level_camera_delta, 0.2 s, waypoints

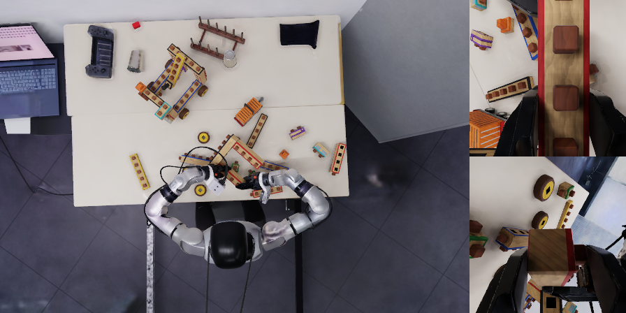R 25 1374 -45, -86 49 -14, -39 -80 -45, 45. L -30 1380 3, 71 70 7, -53 59 -61, 31. Camera 1505, 0 100 5, 100 0 0

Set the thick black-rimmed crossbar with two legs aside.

R500500500500500500519 L501500499500501500469
